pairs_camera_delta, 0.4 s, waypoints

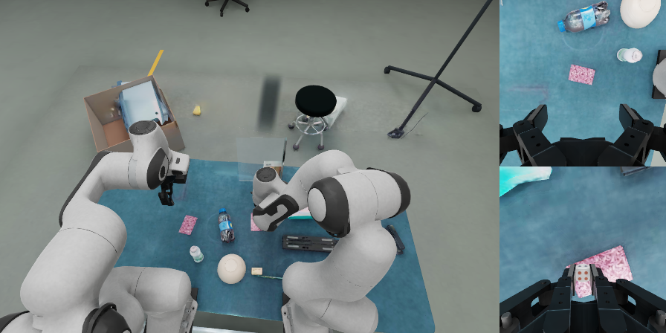R 53 213 1182, -1 57 82, -35 77 -54, 17. L -271 92 950, 1 59 81, -3 81 -59, 85. Camera 1136, 0 -56 -83

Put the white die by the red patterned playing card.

R: position x=-2 y=+0 z=+13 rotation rx=+0.5 ry=+0.8 rz=+0.6 grip=-17
